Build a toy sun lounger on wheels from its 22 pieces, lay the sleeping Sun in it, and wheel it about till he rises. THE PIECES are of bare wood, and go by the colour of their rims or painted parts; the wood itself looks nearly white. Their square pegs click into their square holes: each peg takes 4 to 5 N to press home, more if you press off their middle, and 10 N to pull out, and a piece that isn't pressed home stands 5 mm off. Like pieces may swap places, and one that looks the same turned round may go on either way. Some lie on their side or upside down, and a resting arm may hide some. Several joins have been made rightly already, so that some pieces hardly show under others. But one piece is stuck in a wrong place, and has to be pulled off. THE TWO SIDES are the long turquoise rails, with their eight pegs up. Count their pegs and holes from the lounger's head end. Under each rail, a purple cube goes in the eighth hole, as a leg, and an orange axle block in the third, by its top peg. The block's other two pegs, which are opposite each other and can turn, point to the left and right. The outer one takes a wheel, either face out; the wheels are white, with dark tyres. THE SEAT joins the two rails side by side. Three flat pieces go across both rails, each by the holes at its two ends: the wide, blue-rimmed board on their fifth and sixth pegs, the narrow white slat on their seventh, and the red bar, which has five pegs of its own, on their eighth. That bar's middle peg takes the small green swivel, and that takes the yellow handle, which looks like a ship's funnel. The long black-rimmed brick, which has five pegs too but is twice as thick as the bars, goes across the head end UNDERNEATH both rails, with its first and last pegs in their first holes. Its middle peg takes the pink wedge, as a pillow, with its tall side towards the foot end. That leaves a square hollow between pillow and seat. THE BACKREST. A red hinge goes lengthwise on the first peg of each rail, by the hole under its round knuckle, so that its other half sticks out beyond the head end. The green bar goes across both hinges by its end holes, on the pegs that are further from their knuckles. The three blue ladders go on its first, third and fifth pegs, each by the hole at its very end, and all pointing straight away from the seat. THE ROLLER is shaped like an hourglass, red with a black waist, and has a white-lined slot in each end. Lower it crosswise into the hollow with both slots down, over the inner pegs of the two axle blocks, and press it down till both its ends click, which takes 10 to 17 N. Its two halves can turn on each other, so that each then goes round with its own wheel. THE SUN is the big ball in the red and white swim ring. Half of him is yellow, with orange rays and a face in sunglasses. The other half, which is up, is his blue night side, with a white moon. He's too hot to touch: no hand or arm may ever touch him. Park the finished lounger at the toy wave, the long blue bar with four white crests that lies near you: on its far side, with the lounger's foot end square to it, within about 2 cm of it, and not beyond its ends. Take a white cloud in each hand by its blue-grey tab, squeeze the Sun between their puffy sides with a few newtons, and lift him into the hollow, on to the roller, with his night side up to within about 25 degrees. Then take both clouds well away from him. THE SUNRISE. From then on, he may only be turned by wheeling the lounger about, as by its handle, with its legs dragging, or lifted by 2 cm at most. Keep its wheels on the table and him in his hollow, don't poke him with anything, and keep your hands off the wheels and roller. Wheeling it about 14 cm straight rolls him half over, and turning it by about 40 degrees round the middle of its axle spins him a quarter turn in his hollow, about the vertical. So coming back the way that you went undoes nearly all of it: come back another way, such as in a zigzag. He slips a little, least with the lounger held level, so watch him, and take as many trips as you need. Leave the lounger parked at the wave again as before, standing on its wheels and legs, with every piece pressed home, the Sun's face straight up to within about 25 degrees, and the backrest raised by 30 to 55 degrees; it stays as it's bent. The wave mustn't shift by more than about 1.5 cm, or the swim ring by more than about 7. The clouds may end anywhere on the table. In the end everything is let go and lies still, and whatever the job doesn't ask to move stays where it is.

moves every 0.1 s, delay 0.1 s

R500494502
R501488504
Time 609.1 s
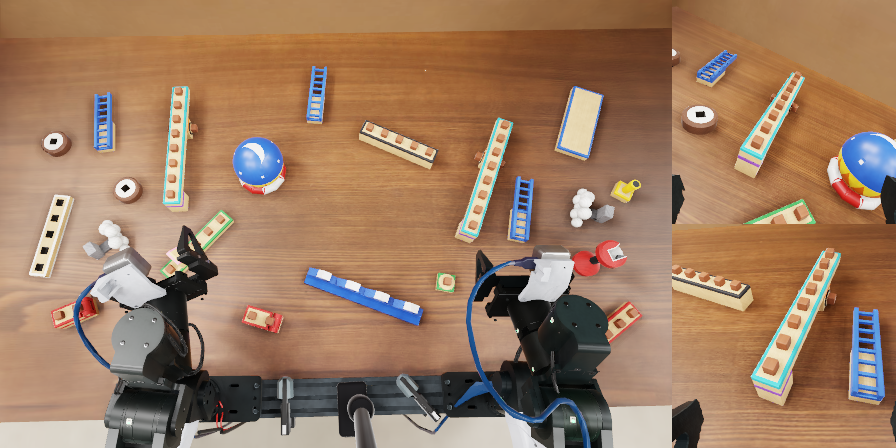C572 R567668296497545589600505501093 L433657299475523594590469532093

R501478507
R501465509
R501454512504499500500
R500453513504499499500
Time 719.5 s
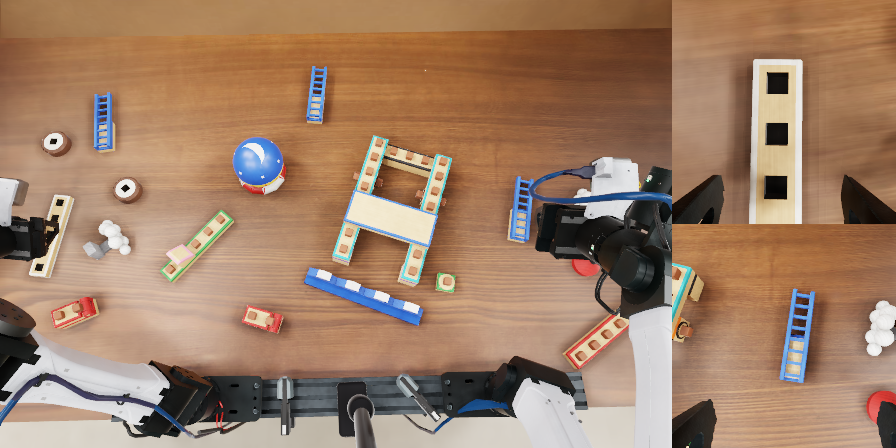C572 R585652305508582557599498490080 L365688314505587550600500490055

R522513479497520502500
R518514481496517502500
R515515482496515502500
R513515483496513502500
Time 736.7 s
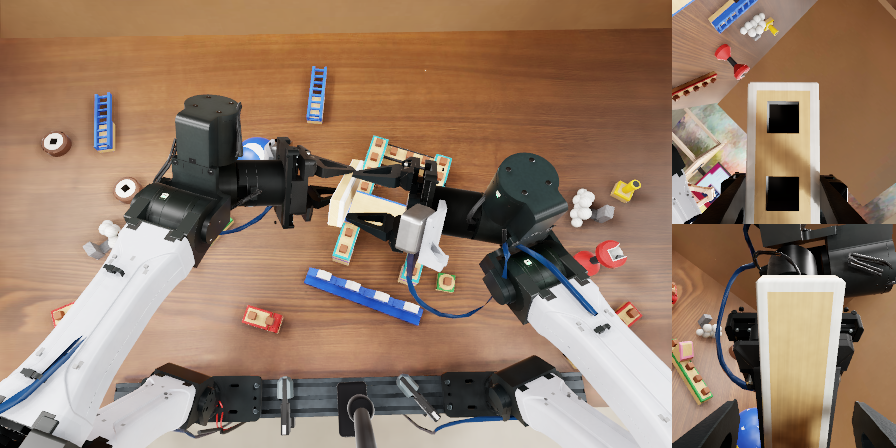C572 R502624304402507520510430571056 L505632312594530515511431572031

R499499500499500501460
R499499500499500501460
R499500500499500500466
R500501500499500500470
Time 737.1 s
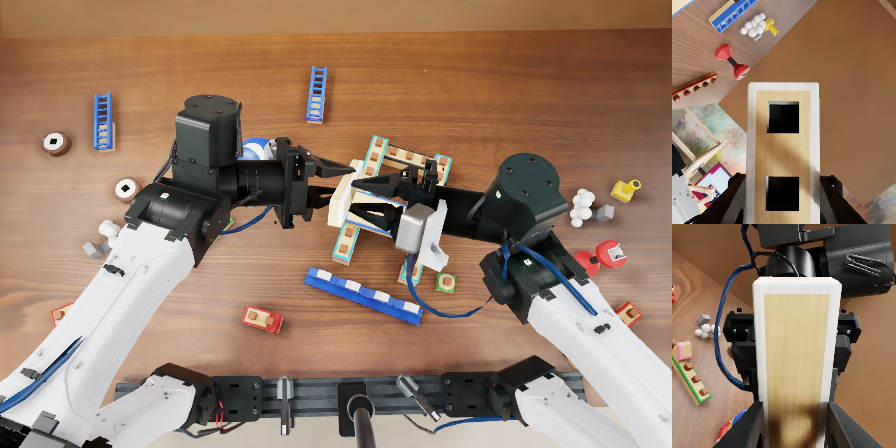C572 R502624304402507521510430570031 L505632312594530515511431572031

R500500500499500500470
R500501500499500500471
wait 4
L500500500500500500514
L500500500500500500513
L500500500500500500511
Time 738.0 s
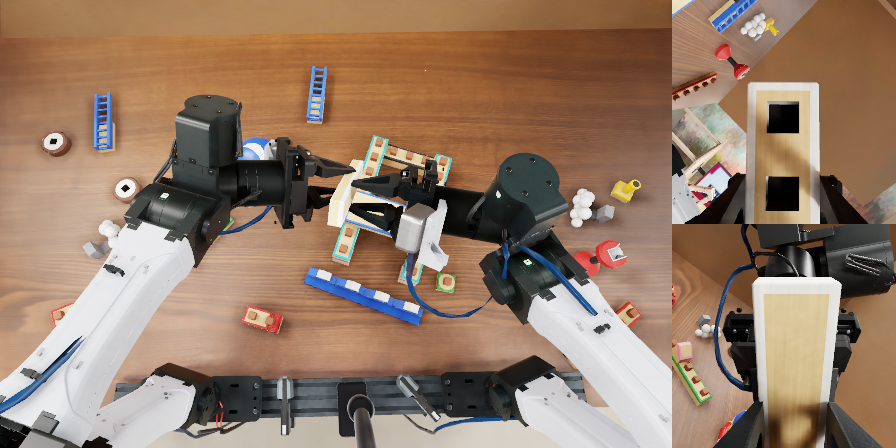C572 R502624304402507521510431571031 L505632312594530515511431572037

hold
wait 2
L495499500
L489497499
L484495498
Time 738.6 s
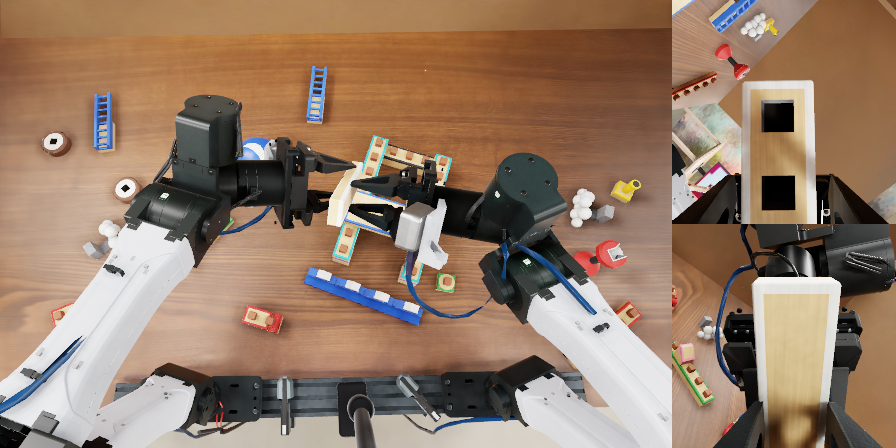C572 R502624304402507520510432572031 L505633311594531515511432573043

L481489499
L483484498505501498500
L487483499506501498500
L489480498507502497500
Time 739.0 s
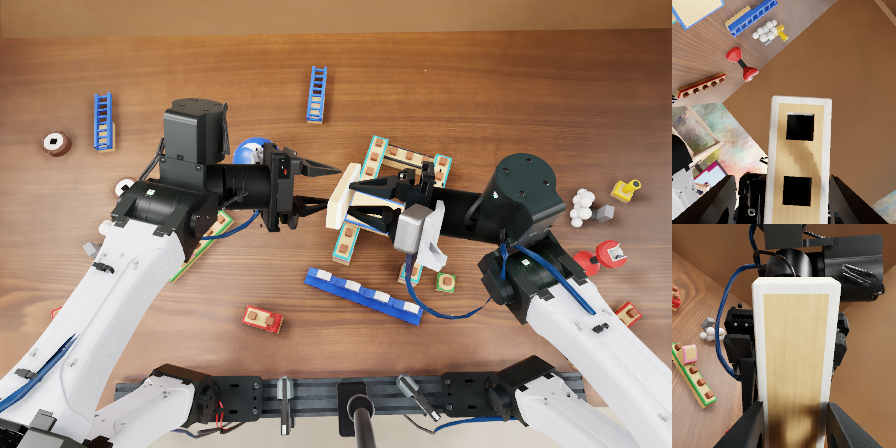C572 R502624303402507519509431572031 L500635311593533514511436576043

L490478498507502497500
L490477499508502497500
L490476499509501497500
L490476499508501498500
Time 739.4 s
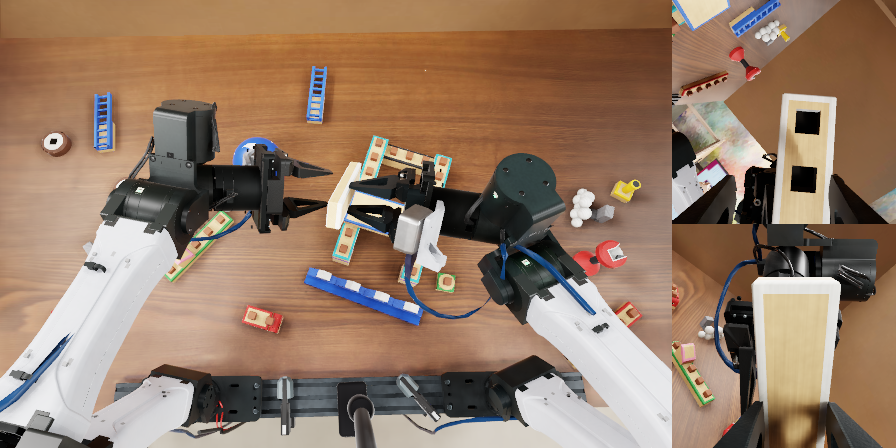C572 R502624303402507520509431571031 L497635310594533513511437577043

L491477498508501498500
L494478500508502497500
L496479500508502497500
L497480500507501497500
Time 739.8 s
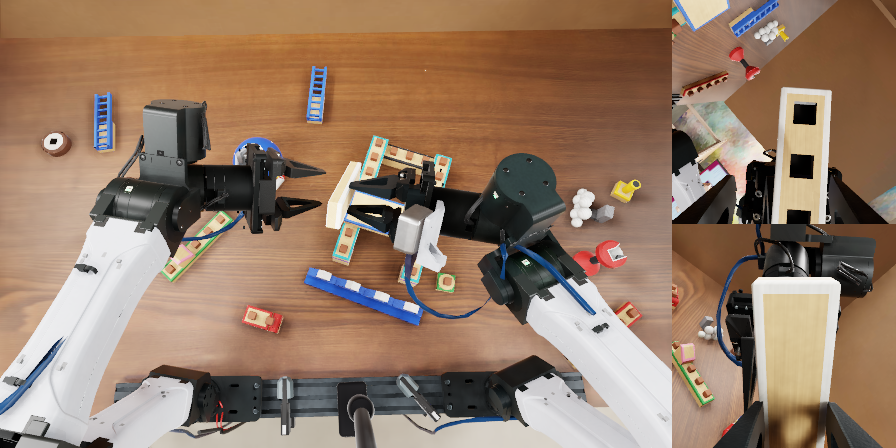C572 R502624303402507520510430571031 L495634310594533514511436576043

L498481500506501498500
L498482500506501498500
L497481500506501498500
L498485500505500498500
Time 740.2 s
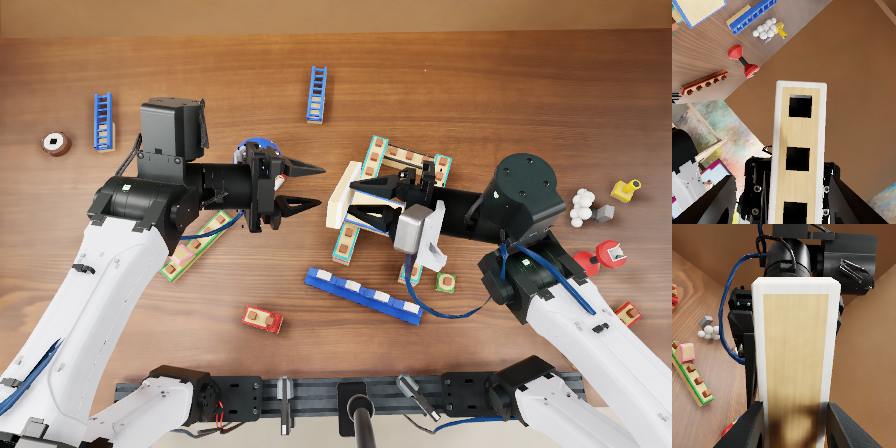C572 R502624304402507520510430571031 L495632310594532514511434575043

L499490499504500499500
L500496499
hold
hold
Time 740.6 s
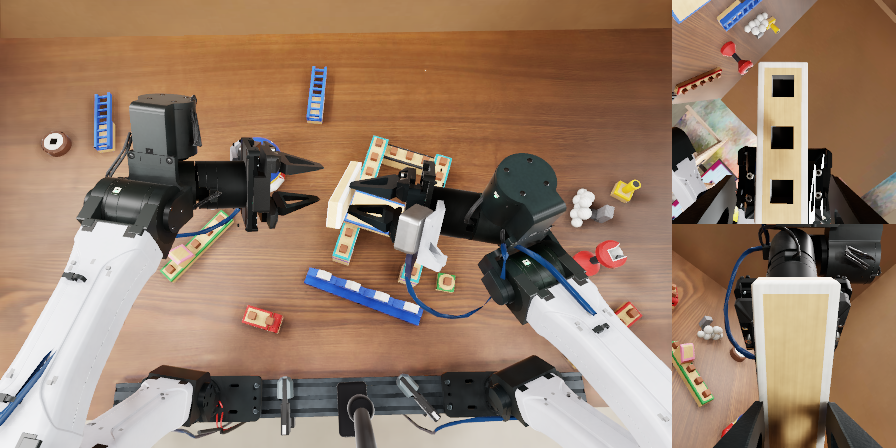C572 R502624304402507520510430571031 L495629310594530515511431572043

hold
L494502504503498502500
L488505507506495505500
R498501505496501499490 L479509510511492510500
R496502509492503497490 L472513512514490514500
R493505516486506495490 L467518513516488517500
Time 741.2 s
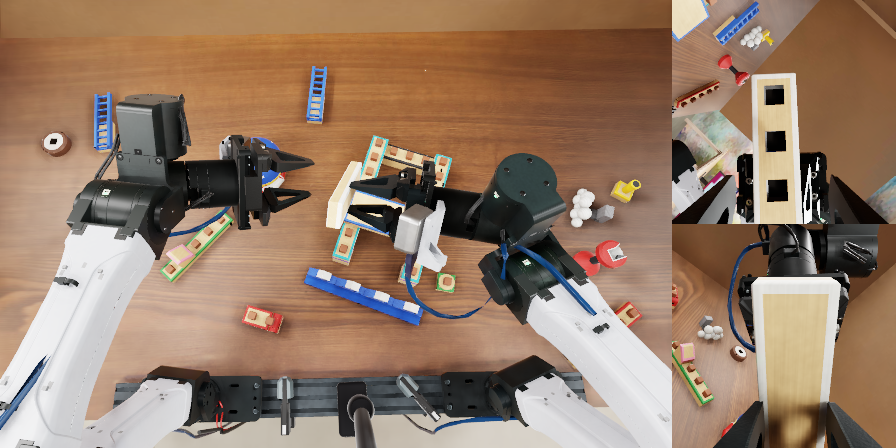C572 R502624304402508520509432572031 L491629312592532521510427567043

R490505521484508493490 L465521514516488520500
R490508523482509492490 L463525511514489522500
R490511522483509491490 L462529509513489523500
R490513519483509490490 L460530507512489524500
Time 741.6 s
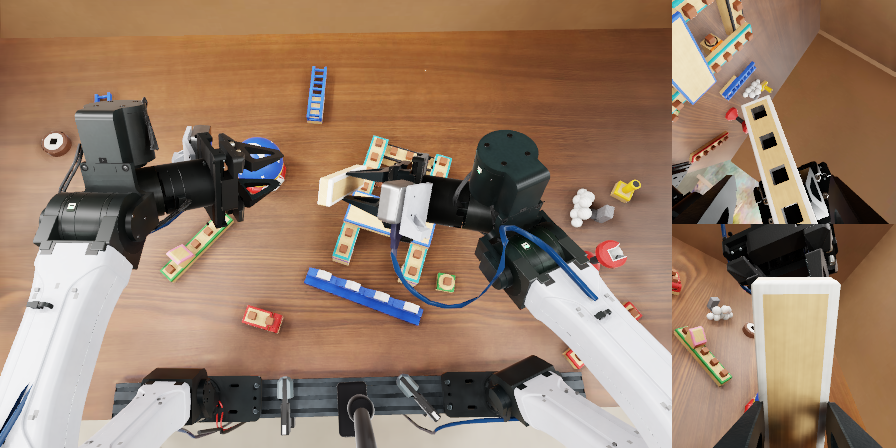C572 R501628310406522526511446583031 L480630316583541538515418554043

R491515518483510490490 L459531504511490525500
R492516515484510489490 L458532502509490526500
R493518514484510488490 L457533500507491526500
R494520512485509487490 L456533497505491527500
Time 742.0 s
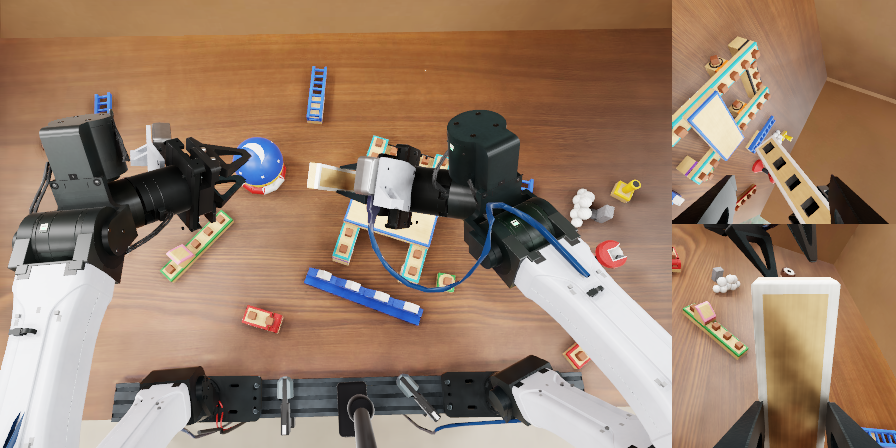C572 R500635314413539529514463592031 L468634318568550553528415544043

R495521511486509487490 L455532495505492528500
R497522508486509486490 L454532492503493529500
R498523506486508486490 L454532490502493529500
R500523505487508485490 L454531488500494530500
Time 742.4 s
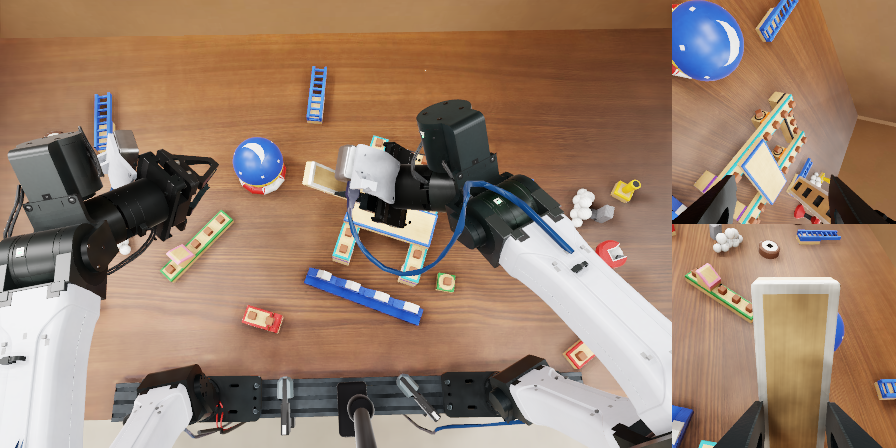C572 R500644315424558528517477596031 L454638317549559564545420539043

R501523503487508484490 L454531485498494530500
R502523501488507483490 L453530482496495530500
R503523500489507483490 L453531479495495530500
R505523498490506483490 L454530476493495530500
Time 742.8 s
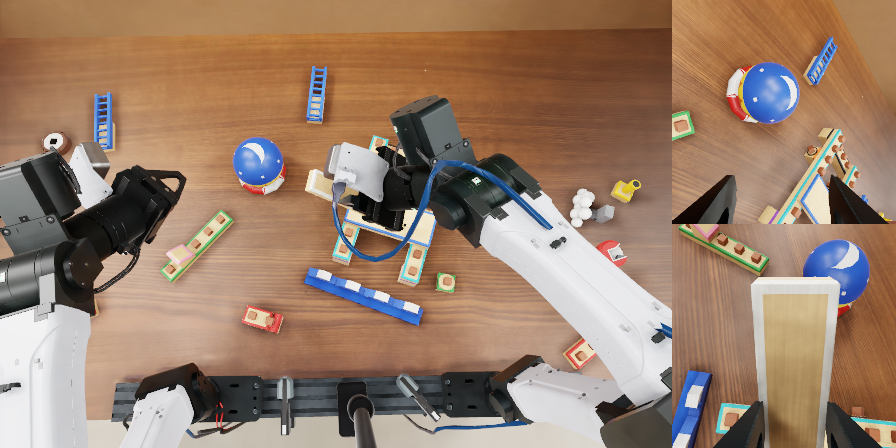C572 R502652315438576522522489597031 L441642314528567569562433540043

R506523497490506482490 L455529474491496530500
R508522496490506481490 L456528471489496529500
R509522495491505480490 L456528469488497529500
R510521494491505480490 L458527466486497528500
